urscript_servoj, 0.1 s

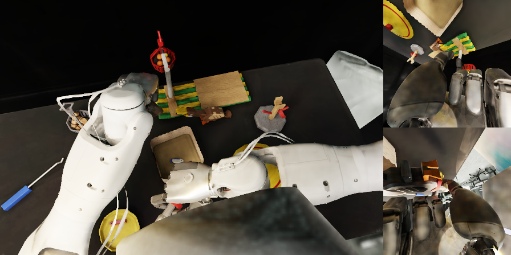R joints 87 -40 -18 116 -106 -1 -4, 275 70 129, -15 39 -91, -68 -71 -19, 16, tips -51 -78 198, -48 -102 197, -28 -75 100, -8 -78 94, 10 -86 82. L joints 52 -18 51 89 -125 48 -33, 547 55 167, 7 -14 -99, 99 13 5, 14, tips -44 84 192, -43 105 192, -26 77 97, -6 80 93, 13 86 84. Camera 180 34 788, 41 -8 -91, -20 -98 0
servoj([1.5114, -0.7026, -0.3072, 2.0182, -1.8570, -0.0109, -0.0737]) # right
rq_move(213) # right
set_thumb([-0.051, -0.078, 0.198]) # right
set_index([-0.048, -0.102, 0.197]) # right
set_middle([-0.028, -0.075, 0.100]) # right
set_ring([-0.008, -0.078, 0.094]) # right
set_little([0.010, -0.086, 0.082]) # right
servoj([0.9146, -0.3171, 0.8926, 1.5491, -2.1842, 0.8340, -0.5719]) # left
rq_move(219) # left
set_thumb([-0.044, 0.084, 0.192]) # left
set_index([-0.043, 0.105, 0.192]) # left
set_middle([-0.026, 0.077, 0.097]) # left
set_ring([-0.006, 0.080, 0.093]) # left
set_little([0.013, 0.086, 0.084]) # left

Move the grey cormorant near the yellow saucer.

servoj([1.5082, -0.6966, -0.3084, 2.0141, -1.8573, -0.0121, -0.0755]) # right
rq_move(255) # right
set_thumb([-0.051, -0.078, 0.197]) # right
rq_move(215) # left
set_thumb([-0.043, 0.084, 0.192]) # left
